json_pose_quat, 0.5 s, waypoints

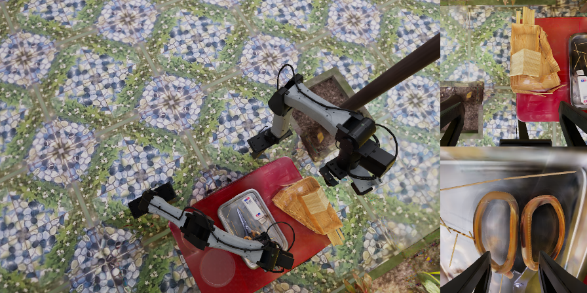R 374 13 38, -1 0 -100, 1 -100 0, 49. L 268 358 315, 44 2 -90, 1 -100 -1, 98. Camera 141 -37 1116, -19 10 -98, 47 88 0
{"right": {"position": [0.374, 0.013, 0.038], "rotation": [0.001, 1.000, 0.007, -0.006], "gripper": 0.049}, "left": {"position": [0.268, 0.358, 0.315], "rotation": [0.007, -0.974, -0.005, -0.226], "gripper": 0.098}}

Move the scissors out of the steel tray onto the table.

{"right": {"position": [0.376, 0.009, 0.022], "gripper": 0.048}}
